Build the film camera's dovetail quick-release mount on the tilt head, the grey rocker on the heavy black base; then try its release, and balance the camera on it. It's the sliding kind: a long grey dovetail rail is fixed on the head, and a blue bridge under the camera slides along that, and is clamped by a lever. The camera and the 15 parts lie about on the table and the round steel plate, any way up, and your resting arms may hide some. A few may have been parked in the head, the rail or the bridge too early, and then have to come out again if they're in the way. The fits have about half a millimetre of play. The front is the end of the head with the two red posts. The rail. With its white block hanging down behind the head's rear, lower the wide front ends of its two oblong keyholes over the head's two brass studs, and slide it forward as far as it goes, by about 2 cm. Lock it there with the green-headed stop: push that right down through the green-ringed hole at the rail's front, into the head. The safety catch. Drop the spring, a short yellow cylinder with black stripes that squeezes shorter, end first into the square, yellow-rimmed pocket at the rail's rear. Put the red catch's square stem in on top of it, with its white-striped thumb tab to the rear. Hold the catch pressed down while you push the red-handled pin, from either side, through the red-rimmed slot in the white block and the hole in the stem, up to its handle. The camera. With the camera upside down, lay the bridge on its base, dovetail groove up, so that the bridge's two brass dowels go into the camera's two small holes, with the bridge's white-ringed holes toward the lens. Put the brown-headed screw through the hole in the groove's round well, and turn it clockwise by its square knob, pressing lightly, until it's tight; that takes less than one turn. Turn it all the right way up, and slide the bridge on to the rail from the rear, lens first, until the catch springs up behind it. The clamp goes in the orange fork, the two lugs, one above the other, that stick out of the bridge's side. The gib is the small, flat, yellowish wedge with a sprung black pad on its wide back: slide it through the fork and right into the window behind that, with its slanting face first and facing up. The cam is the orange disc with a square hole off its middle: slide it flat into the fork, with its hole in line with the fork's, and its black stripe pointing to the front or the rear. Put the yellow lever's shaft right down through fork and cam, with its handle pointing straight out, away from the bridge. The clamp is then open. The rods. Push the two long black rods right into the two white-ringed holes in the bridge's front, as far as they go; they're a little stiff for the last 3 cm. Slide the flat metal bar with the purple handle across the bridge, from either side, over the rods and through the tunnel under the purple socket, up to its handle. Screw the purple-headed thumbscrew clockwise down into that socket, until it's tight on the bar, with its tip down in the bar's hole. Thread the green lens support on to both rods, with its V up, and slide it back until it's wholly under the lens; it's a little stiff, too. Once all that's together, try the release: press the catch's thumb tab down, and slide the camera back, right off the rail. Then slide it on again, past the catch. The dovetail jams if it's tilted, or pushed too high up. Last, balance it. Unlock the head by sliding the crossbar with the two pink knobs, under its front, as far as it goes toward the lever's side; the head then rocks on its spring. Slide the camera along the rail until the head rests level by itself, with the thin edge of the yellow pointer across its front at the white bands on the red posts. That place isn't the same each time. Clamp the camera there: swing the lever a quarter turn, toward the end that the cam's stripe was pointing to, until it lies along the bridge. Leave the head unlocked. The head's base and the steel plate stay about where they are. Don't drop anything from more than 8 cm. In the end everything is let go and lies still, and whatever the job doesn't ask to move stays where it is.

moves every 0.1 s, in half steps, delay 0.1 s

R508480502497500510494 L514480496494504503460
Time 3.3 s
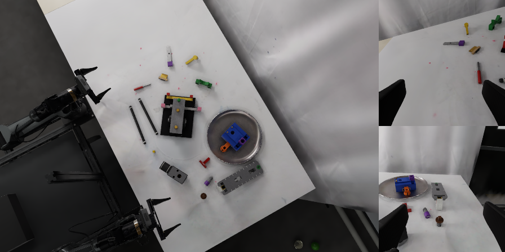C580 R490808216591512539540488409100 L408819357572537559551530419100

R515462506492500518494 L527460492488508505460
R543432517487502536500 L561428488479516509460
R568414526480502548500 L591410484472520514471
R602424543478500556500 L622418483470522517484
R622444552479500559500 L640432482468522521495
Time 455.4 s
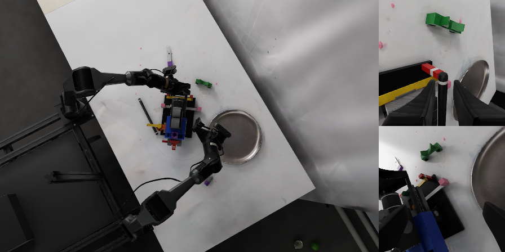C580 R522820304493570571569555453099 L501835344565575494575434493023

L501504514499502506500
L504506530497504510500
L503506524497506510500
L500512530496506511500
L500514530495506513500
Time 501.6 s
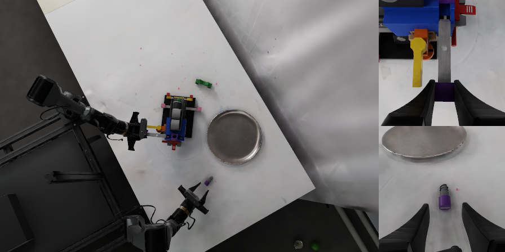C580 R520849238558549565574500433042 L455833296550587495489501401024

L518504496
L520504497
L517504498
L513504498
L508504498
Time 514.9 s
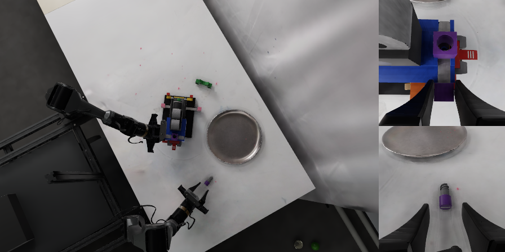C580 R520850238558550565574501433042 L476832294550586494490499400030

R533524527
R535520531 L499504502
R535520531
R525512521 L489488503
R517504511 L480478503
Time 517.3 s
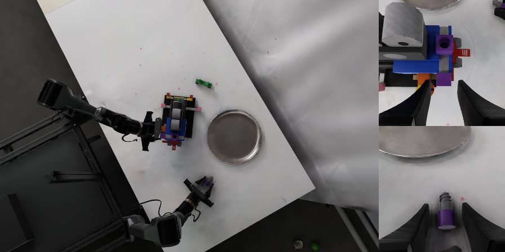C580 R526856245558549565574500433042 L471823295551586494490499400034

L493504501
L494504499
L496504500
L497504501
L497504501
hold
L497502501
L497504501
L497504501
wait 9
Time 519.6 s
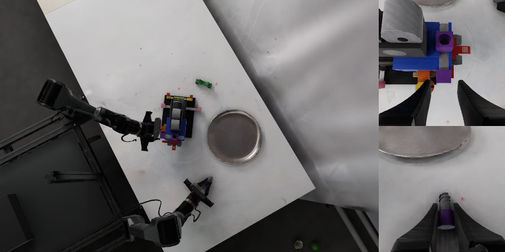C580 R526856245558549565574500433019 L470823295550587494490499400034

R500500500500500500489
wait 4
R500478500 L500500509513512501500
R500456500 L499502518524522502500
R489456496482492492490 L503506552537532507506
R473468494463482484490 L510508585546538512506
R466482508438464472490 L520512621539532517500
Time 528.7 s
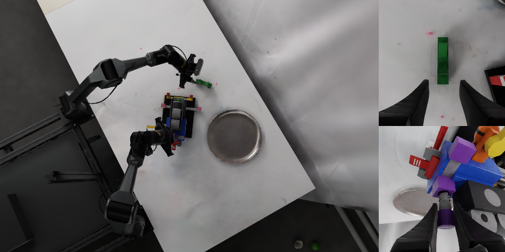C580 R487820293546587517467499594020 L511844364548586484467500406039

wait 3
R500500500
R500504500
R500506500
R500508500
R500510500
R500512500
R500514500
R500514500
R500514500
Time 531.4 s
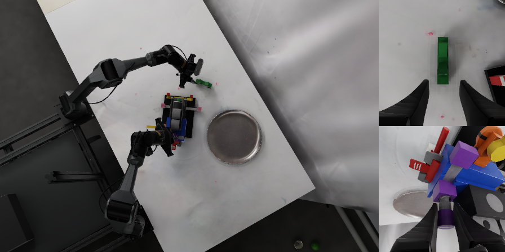C580 R487822293546587516467500594020 L511844364548586483467500406039

R500512500
R500512500
R500512500497500501490
R498510499
R497510496
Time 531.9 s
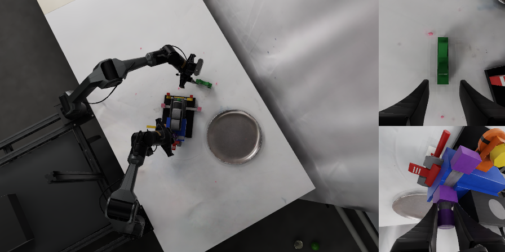C580 R487825293546587516467500594020 L511844364548586484467500406039

R497512496496500503490
R497516496
R498516495
R498514495
R497514496
R496516495
R497516496
R498516495
R498514495
R497514496
R497514496
R497516496
R498516495
R498514495
R497514496
R497516496
R498516495
R497514496
R497516496
R497516494
R498514495
R500500500500500500490
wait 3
R500502500500500500514
R500502500500500500511
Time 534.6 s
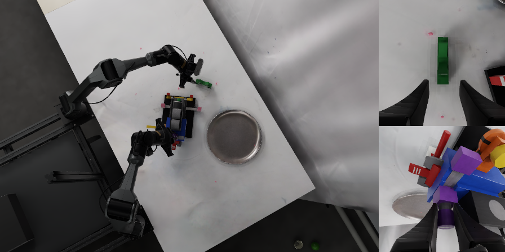C580 R487825293546587516466501594021 L511844364548586483467500406039

R500502500500500500507
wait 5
R490478494
R481458489
R471434491504500500500
R467410493510502503500
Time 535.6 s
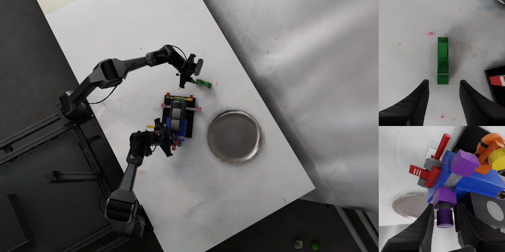C580 R486823292546587516466501594030 L511844364548586483467500406039

R478420499522522522500
R491438500535542540500
R504464493540564559500
R514482487541578571500
R516488488540584577500
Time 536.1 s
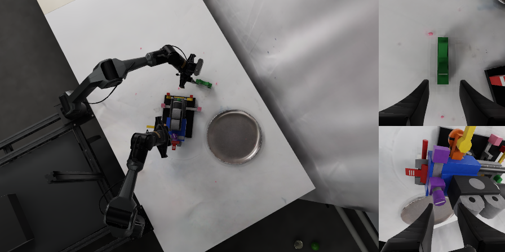C580 R484814292532592522492479597030 L511844364548586483467500406039

R515488490538586580500
R514484496537584582500
R516482500537584582500
R517484503532582582500
R519492503530580583500
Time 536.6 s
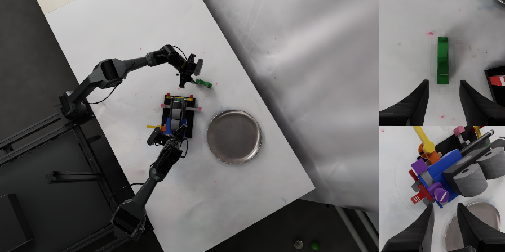C580 R489813290498593537562472573030 L511844364548586483467500406039

R500512500517562573500
R486528497507544561500
R483522497502522538500
R486508501503510520500
R495494502504504509500
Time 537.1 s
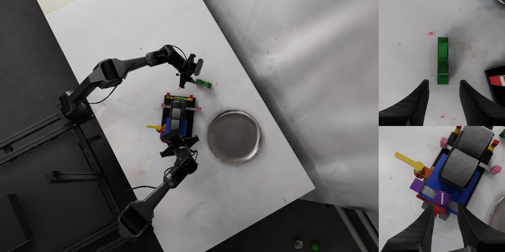C580 R489817290478585548590499543030 L511844364548586483467500406039

R497490501504502505500
R497490501
R497490501
R497490501
R497488501
R499488502
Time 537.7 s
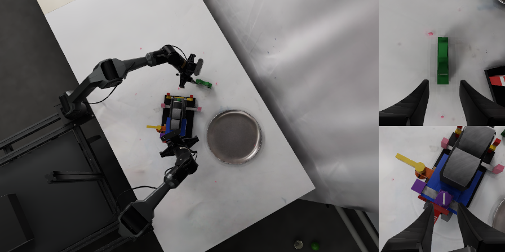C580 R489818290477584549591500542030 L511844364548586483467500406039

R499490502
R499490502
R499490502
R499490502
R499490502
R499490502
R499492502
R497492501
R498494499
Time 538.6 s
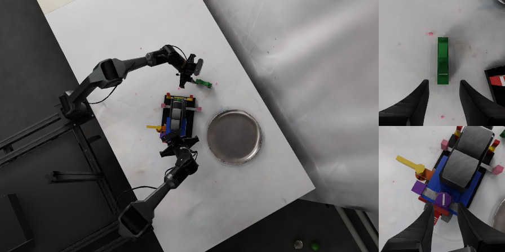C580 R489817290477584550591501541030 L511844364548586483467500406039

R500494500
R500494500
R500494500
R498494499
R498494499
R500494500
R500494500
R496504507
R493512512
R491516516
R492522514
R492524514
R495526513
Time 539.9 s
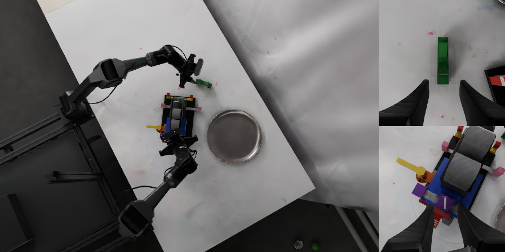C580 R488818291476583550591501541030 L511844364548586483467500406039

R495524513
R495524513
R494520510
R496516507
R497512505
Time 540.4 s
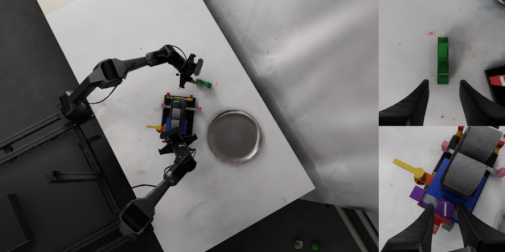C580 R487821293476583550591501541030 L511844364548586483467500406039

R497510505
R498510503
R498510503
R498510503
R498510503
R498510503
R498508503
R499504502
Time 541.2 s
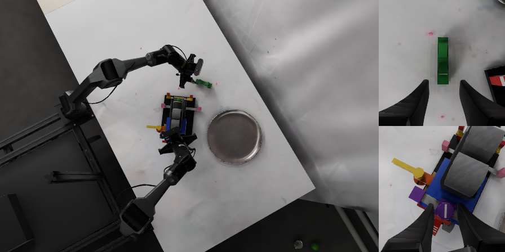C580 R487822293476583550591501541030 L511844364548586483467500406039

hold
hold
hold
R500500500500498500478
R500500500500498500478
R500500500500498500488
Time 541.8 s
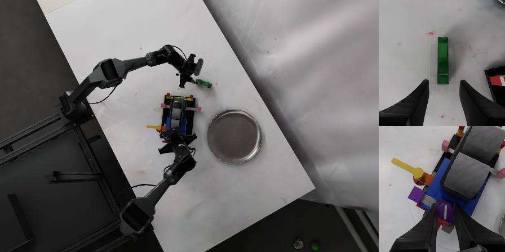C580 R487822293476583550591501542020 L511844364548586483467500406039

R500500500500498500489
R498500499500500500489
R500500500500506500490
R500502500500514500490
R500502500499528502490
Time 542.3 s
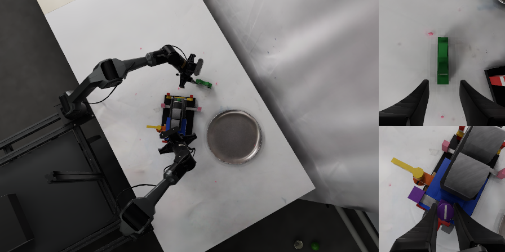C580 R487822293477583550591500541020 L511844364548586483467500406039

R503504499499536502490
R503504499499544502490
R503504499500548500490
R503504499498550499490
R503504499498550499490
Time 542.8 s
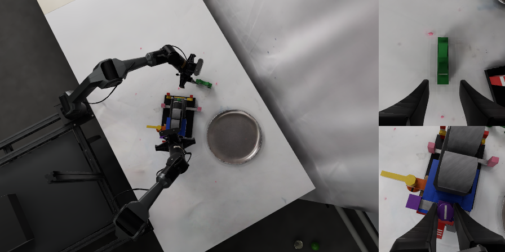C580 R487823294490583555599501516020 L511844364548586483467500406039

R503504499499550502490
R503504499500550500490
R503504499500550500490
R503504499500550500490
R503504499500550500490
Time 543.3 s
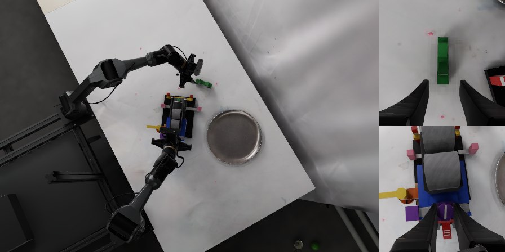C580 R487823294510583555598501481020 L511844364548586483467500406039

R503504499499550502490
R503504499499550502490
R503506499500550500490
R504506497500550500490
R504506497500550500490
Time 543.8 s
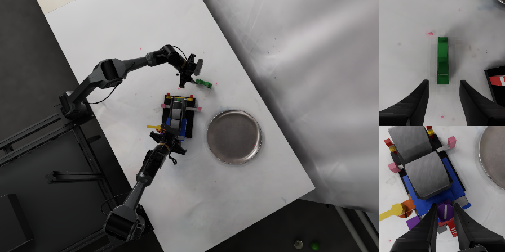C580 R488823293528583548586501449020 L511844364548586483467500406039

R504506497499550502490
R504504497499550502490
R504504497497550501490
R505504496497552501490
R505504496498552499490
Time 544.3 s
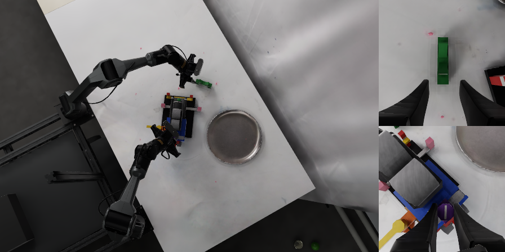C580 R488823293541584536564501423020 L511844364548586483467500406039

R505504496498552499490
R505504496498550499490
R505504496498548499490
R505504496498542499490
R505504496498536499490
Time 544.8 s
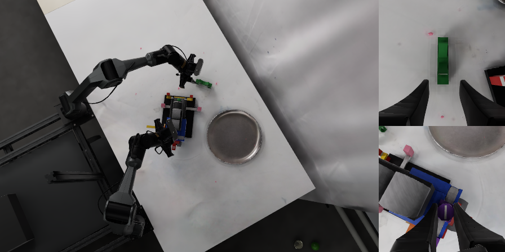C580 R488823293551584520535501406020 L511844364548586483467500406039

R504502497498522499490
R504502497498512499490
R504502497499506497490
R504502497
R503502499
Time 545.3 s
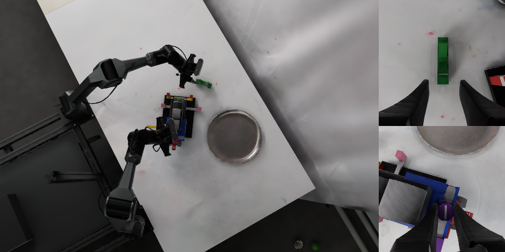C580 R488823293552584514524502403020 L511844364548586483467500406039

R504502497
R504502497
R504502497
R504502497
R504502497
R504502497
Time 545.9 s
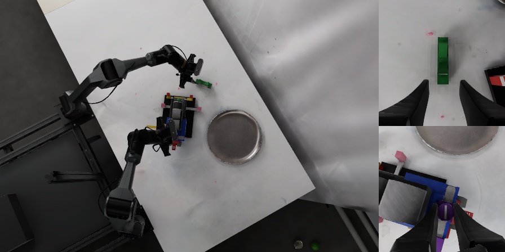C580 R488823293553584514523502403020 L511844364548586483467500406039

R503502499
hold
hold
hold
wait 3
R503502499498500499514
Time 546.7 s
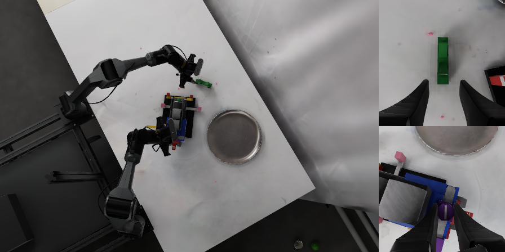C580 R488823293553583514523501403020 L511844364548586483467500406039

R503502499498500499511
R500502500500500500507
R500490500
R500488500
R500488500
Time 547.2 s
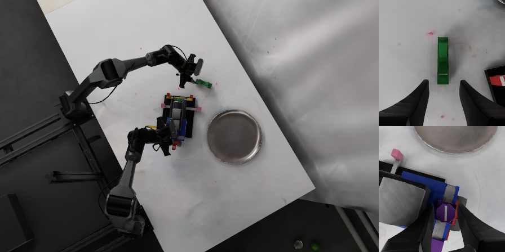C580 R488825293553584512522499403030 L511844364548586483467500406039

R501480498503494499500
R501474498502488501500
R500474500503470499500
R502476501504452500500
R500478504505432498500
R499478506505418498500
R498478508507416499500
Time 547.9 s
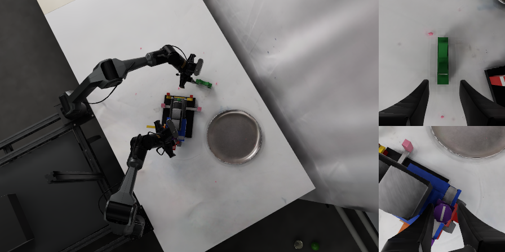C580 R489825292547585524548498412030 L511844364548586483467500406039

R497476510508420498500
R495476509508430498500
R495474509509436496500
R496476507509442496500
R497476505508444498500
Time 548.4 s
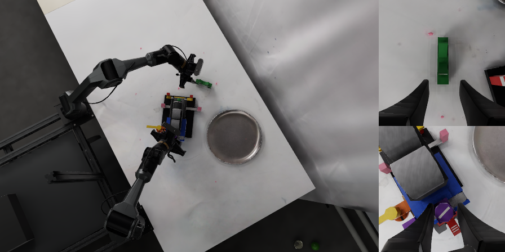C580 R488825293527586544585500447030 L511844364548586483467500406039

R497476505508444498500
R498476503509442496500
R496478503506436497500
R495478504506430497500
R494480506506420497500
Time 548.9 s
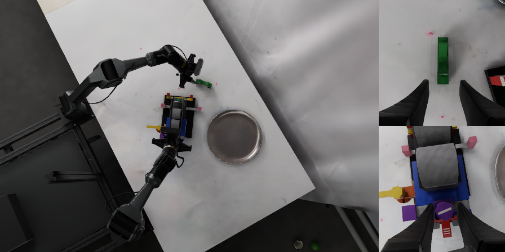C580 R488825293506585552599501486030 L511844364548586483467500406039

R494480506506414497500
R493482505506422497500
R494482503507432499500
R495482502507458499500
R496480503507478499500
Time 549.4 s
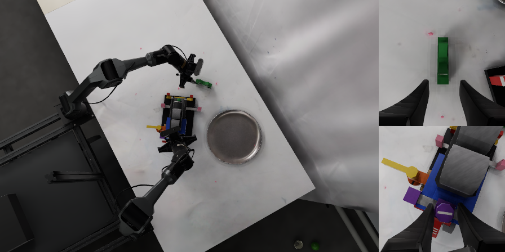C580 R488825293480585549593501536030 L511844364548586483467500406039

R496480503507492499500
R498480503505498498500
R500480504505500498500
R500480504
R500480504
R500480504505498498500
R500480504505498498500
R500482504
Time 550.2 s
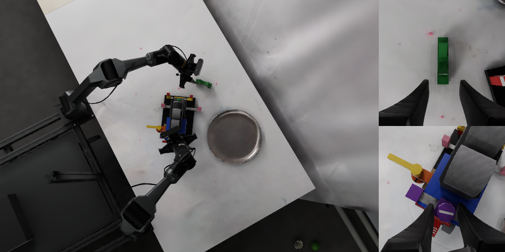C580 R487825293477584548591501542030 L511844364548586483467500406039

R498482503
R499484502
R499484502
R499484502
R499484502
R499484502
R499484502
R501484503
R501486503
R501490503
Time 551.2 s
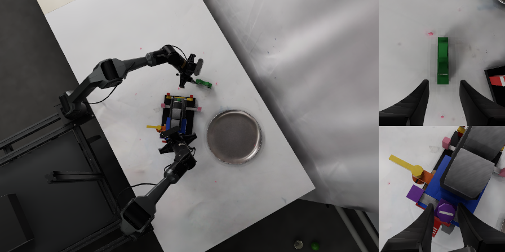C580 R487824293476584549591501542030 L511844364548586483467500406039

R500492500
R500492500
R500492500
R500494500
R500494500
R500496500
R500496500
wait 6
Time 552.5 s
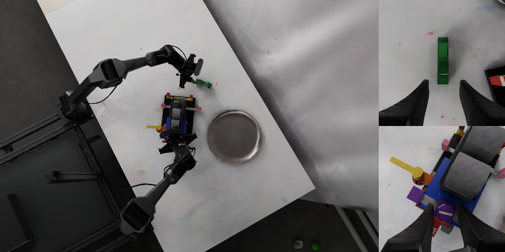C580 R487823294477584550591500542030 L511844364548586483467500406039

hold
R500500500500500500478
R500500500500500500478
R500500500500500500488
R500500500500500500488
R500500500500500500488
R500500500502508501490
R497498501502516501490
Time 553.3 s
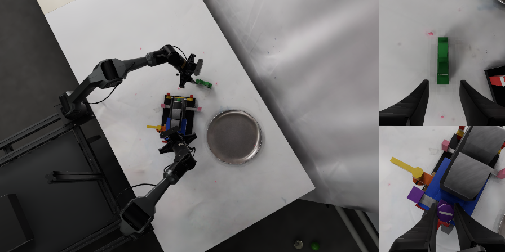C580 R487823294477584550591500542021 L511844364548586483467500406039

R499502502502528501490
R499502502501536503490
R500504500501544503490
R502504501499548502490
R502504501499550502490
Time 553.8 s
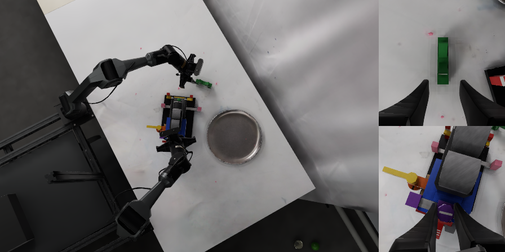C580 R487823294487583555597501523021 L511844364548586483467500406039

R502502501500550500490
R503504499500550500490
R503504499500552500490
R503502499500552500490
R502502501500550500490
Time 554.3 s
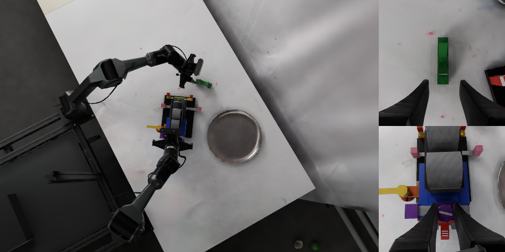C580 R488823294506583555599501488021 L511844364548586483467500406039

R500502500502550501490
R500502500502550501490
R500504500502550501490
R501504498500550500490
R501504498500550500490
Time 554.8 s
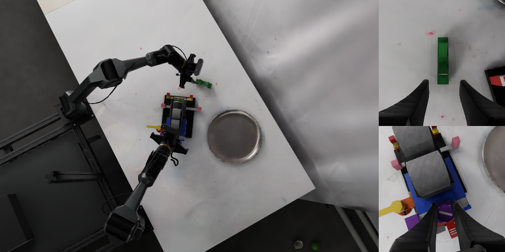C580 R488823293524584550589502454021 L511844364548586483467500406039

R501504498500550500490
R503504499499550502490
R503504499499550502490
R503504499500550500490
R501504498498550499490
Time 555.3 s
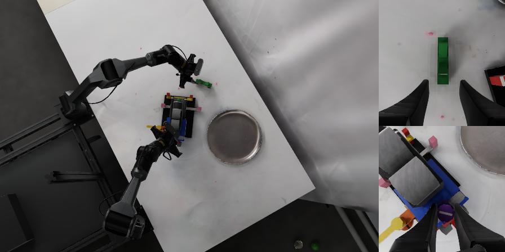C580 R488823293539584539568502427021 L511844364548586483467500406039

R502504497500550500490
R504502497500550500490
R503502499498550499490
R503502499500550500490
R503502499501542498490
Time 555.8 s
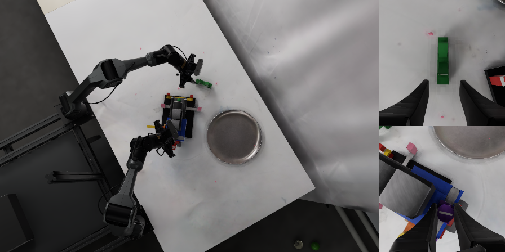C580 R488823293549584523540502408021 L511844364548586483467500406039

R502502501499534497490
R502502501499522497490
R502502501499512497490
hold
hold
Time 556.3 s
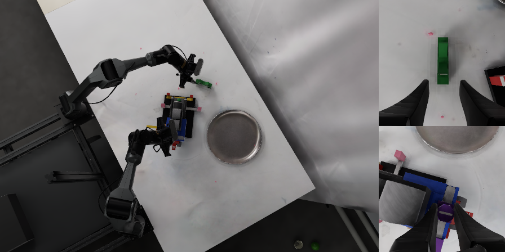C580 R488823293552584514523502403021 L511844364548586483467500406039

hold
hold
hold
hold
hold
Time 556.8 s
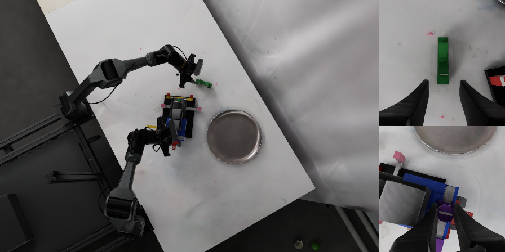C580 R488823293553584513521502402021 L511844364548586483467500406039

hold
hold
R499500502500498500514
R499500502500498500510
R499502502500498500506
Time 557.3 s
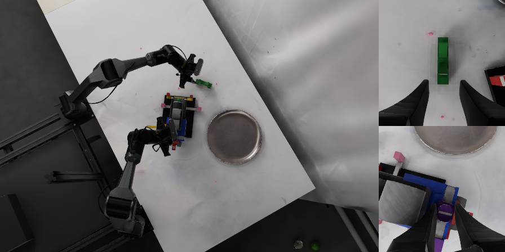C580 R488824293553584513522501402027 L511844364548586483467500406039

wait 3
R499492502500496500500
R500486500500492500500
R500486500500472500500
R499488502503454499500
R498490503503432499500
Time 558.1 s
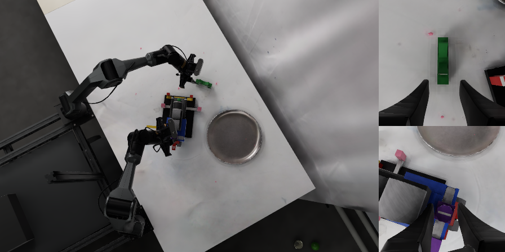C580 R489823293553583516530500405031 L511844364548586483467500406039

R497494505503418499500
R496494507503416499500
R494492506503420499500
R494490506505430498500
R494490506505436498500
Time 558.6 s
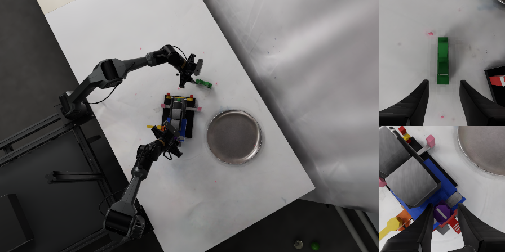C580 R489823293536584539574499433031 L511844364548586483467500406039

R494488506505442498500
R494488506505444498500
R494488506505444498500
R494488506505444498500
R495490504505438498500
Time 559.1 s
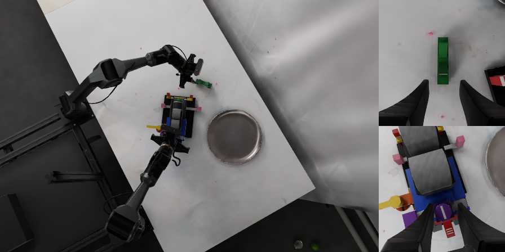C580 R488823293517585551595500469031 L511844364548586483467500406039

R494492503504432500500
R494494503504422500500
R491494504504414500500
R491494504504422500500
R492496502503432502500
